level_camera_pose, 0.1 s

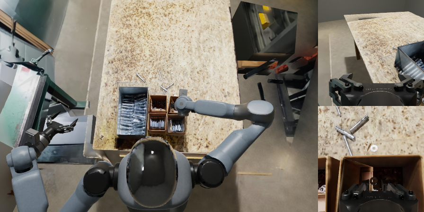R 120 1220 401, -7 96 27, 99 10 -9, 27. L -466 976 274, 30 56 77, 93 1 -37, 103. Camera 1248, 1 95 32, 100 -1 0
R530805350493596527599510491027 L383744318530556577593501463103

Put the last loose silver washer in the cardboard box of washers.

R530805350492596527599510490034
